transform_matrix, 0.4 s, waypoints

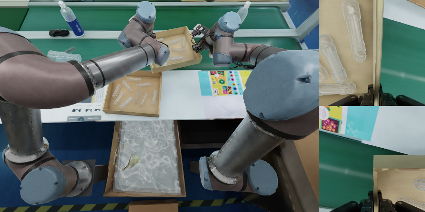R 680 -273 125, 42 11 -90, -24 97 0, 9. L 740 50 127, 42 11 -90, -25 97 0, 9. Camera 69 -8 777, 36 -3 -93, -3 -100 2
right matrix: -0.876 -0.244 0.415 0.680 -0.221 0.970 0.105 -0.273 -0.428 0.000 -0.904 0.125; gripper: 0.009
left matrix: -0.873 -0.247 0.419 0.740 -0.224 0.969 0.106 0.050 -0.432 -0.002 -0.902 0.127; gripper: 0.009

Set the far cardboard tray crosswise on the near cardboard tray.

right matrix: -0.859 -0.310 0.407 0.676 -0.280 0.951 0.134 -0.262 -0.428 0.001 -0.904 0.126; gripper: 0.000
left matrix: -0.855 -0.316 0.411 0.713 -0.285 0.949 0.138 0.065 -0.433 0.001 -0.901 0.127; gripper: 0.000
